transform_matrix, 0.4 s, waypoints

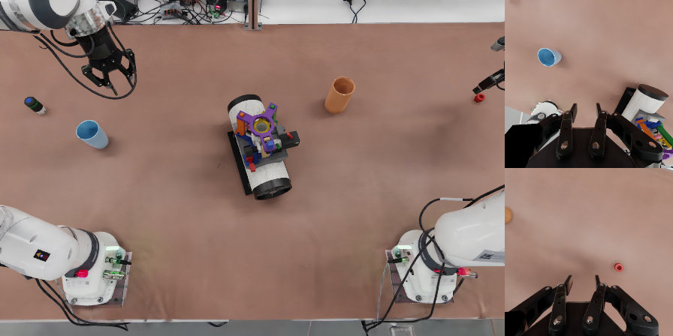R 538 -791 154, 5 13 -99, 46 -89 -9, 49. L 430 380 323, -26 -10 -96, 49 -87 -4, 41. Camera -87 14 1038, 35 0 -94, -1 -100 0
right matrix: 0.889 0.455 0.050 0.538 0.446 -0.886 0.130 -0.791 0.103 -0.093 -0.990 0.154; gripper: 0.049
left matrix: 0.829 0.495 -0.261 0.430 0.486 -0.868 -0.101 0.380 -0.277 -0.044 -0.960 0.323; gripper: 0.041

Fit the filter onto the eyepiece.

right matrix: 0.949 0.314 0.027 0.574 0.313 -0.949 0.047 -0.855 0.041 -0.036 -0.999 0.109; gripper: 0.048
left matrix: 0.826 0.520 -0.219 0.439 0.514 -0.853 -0.089 0.452 -0.233 -0.039 -0.972 0.311; gripper: 0.042
